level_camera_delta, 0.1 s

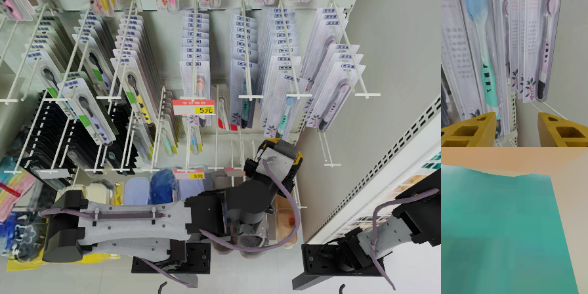R 594 582 412, 2 56 83, 100 2 -4, 94. L 124 563 317, 51 1 86, 86 3 -51, 30. Camera 1371, -2 87 49, 100 2 0

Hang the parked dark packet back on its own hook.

R500500500500500500501 L490496518500499498501
